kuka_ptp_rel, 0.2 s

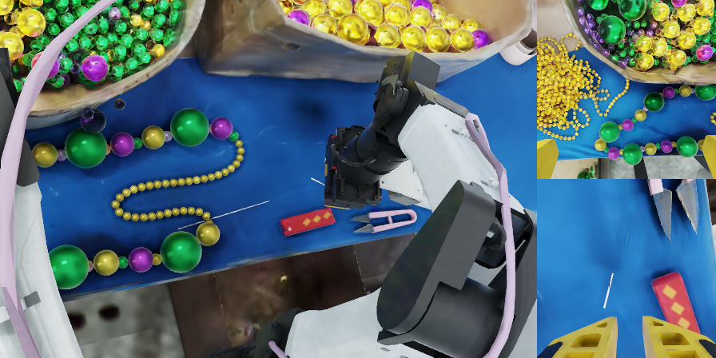R joints -34 91 52 -50 5 75, 210 -305 46, -2 -9 -100, -95 31 -1, 16. L joints 13 77 97 -84 6 11, 271 195 306, 45 0 -90, 1 -100 1, 94. Camera 24 202 865, 22 -44 -87, -25 -89 39

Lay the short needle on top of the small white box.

R: PTP_REL {A1 -2.73, A2 2.65, A3 2.39, A4 -0.46, A5 -4.37, A6 2.49}
R: GRIP(11.5)
L: GRIP(94.4)
